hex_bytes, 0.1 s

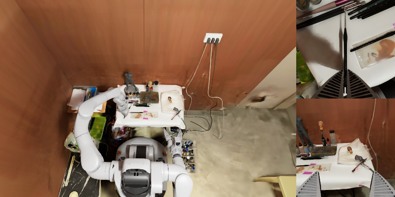R 212 1237 466, -1 38 93, 100 5 -1, 119. L -190 1355 652, 2 100 5, 92 0 -39, 4. Camera 1391, 1 85 52, 100 -2 0

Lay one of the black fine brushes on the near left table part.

8008008008008008000327AC7B67FE80780173BFFF
